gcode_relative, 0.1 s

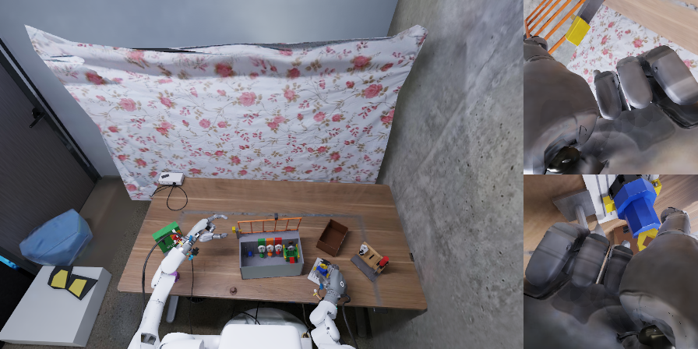R 404 -279 80, 57 24 -79, -38 92 1, 57, tips -59 -128 236, -54 -195 236, -22 -137 133, -3 -139 130, 16 -145 125. L 527 184 249, 9 -93 -34, 100 10 0, 72, tips -85 123 222, -85 207 221, -35 144 124, -15 144 123, 4 153 118. Camera -81 -19 1332, 65 3 -76, 3 -100 -2

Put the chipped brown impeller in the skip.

T1 G91 G1 X-11.3 Y0.7 Z3.0 A-2.2 B0.0 C3.3 S59.5
T2 G91 G1 X0.0 Y0.0 Z0.0 A0.0 B0.0 C0.0 S74.6
